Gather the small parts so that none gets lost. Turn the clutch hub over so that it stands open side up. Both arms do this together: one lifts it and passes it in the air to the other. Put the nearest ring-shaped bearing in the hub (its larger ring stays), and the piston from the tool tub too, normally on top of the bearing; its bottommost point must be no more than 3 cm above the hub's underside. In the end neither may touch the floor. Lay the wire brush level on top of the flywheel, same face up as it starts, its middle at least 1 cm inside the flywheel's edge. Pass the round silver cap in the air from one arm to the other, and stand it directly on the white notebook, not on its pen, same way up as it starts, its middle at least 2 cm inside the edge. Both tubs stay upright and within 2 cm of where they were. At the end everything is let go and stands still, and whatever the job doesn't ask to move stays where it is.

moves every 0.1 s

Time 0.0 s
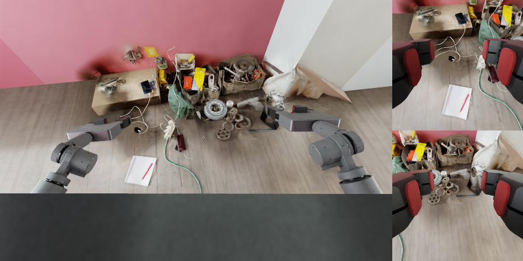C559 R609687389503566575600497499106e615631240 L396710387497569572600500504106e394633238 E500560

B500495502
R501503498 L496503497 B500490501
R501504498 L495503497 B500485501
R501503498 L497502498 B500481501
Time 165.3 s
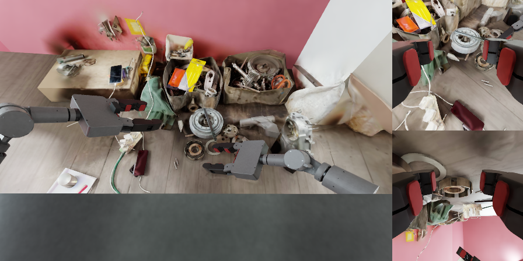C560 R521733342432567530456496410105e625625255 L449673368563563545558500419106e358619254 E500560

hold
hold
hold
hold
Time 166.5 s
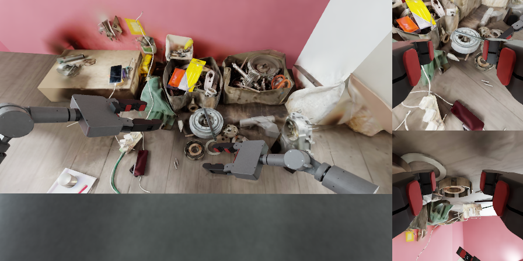C560 R521733342432567530456496410105e625625255 L449673368563563545558500419106e358619254 E500560

hold
hold
hold
hold
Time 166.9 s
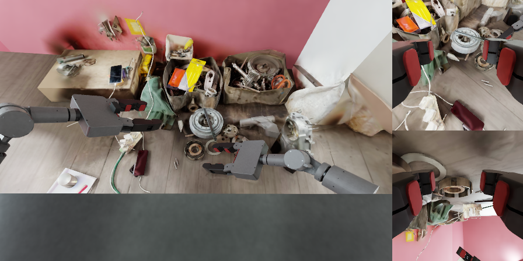C560 R521733342432567530456496410106e625625255 L449673368563563545558500419106e358619254 E500560

hold
hold
hold
hold
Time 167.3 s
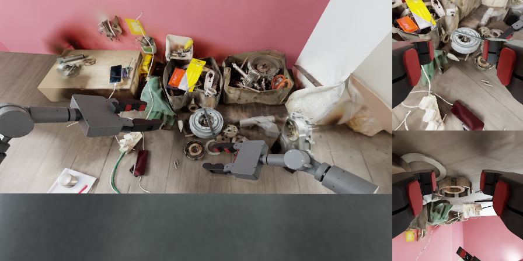C560 R521733342432567530456496410105e625625255 L449673368563563545558500419106e358619254 E500560

hold
hold
hold
hold
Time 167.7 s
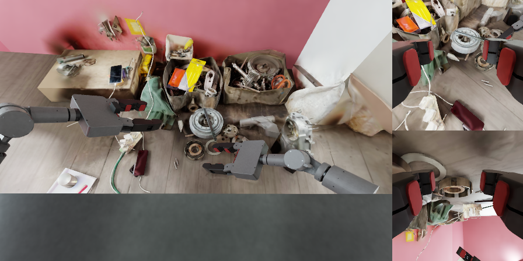C560 R521733342432567530456496410106e625625255 L449673368563563545558500419106e358619254 E500560

hold
hold
hold
hold
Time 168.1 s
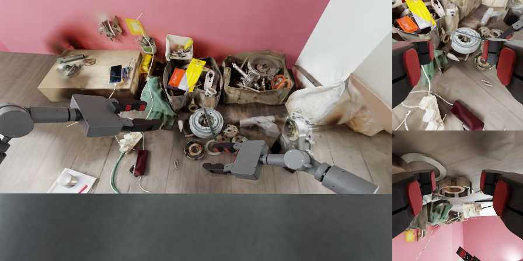C560 R521733342432567530456496410105e625625255 L449673368563563545558500419106e358619254 E500560

hold
hold
hold
hold
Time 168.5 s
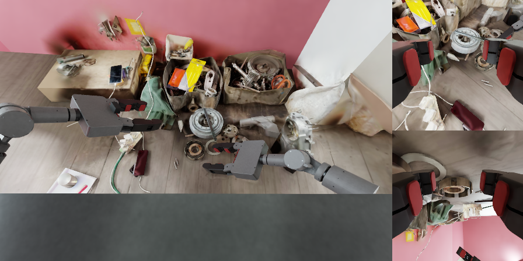C560 R521733342432567530456496410105e625625255 L449673368563563545558500419106e358619254 E500560

hold
hold
hold
hold
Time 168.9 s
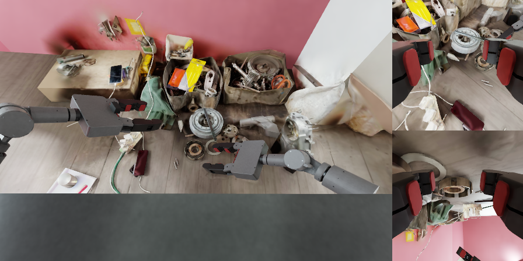C560 R521733342432567530456496410105e625625255 L449673368563563545558500419106e358619254 E500560

hold
hold
hold
hold
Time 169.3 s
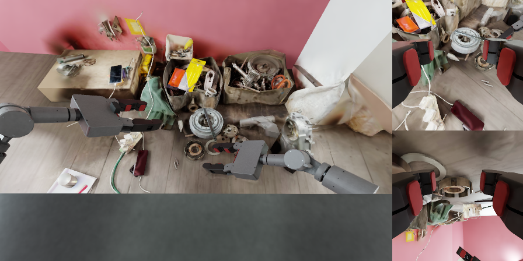C560 R521733342432567530456496410105e625625255 L449673368563563545558500419106e358619254 E500560

hold
hold
hold
hold
